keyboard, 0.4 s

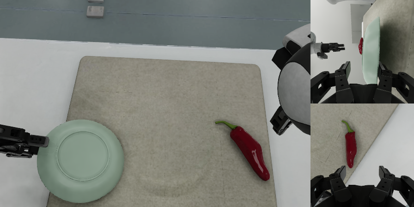R 272 546 277, 1 100 0, 87 0 48, 66. L -243 629 256, 98 17 -6, -17 99 3, 50. Camera 757, 0 87 50, 100 0 0

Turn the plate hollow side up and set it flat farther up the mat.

L> d25 r37 s1 l5
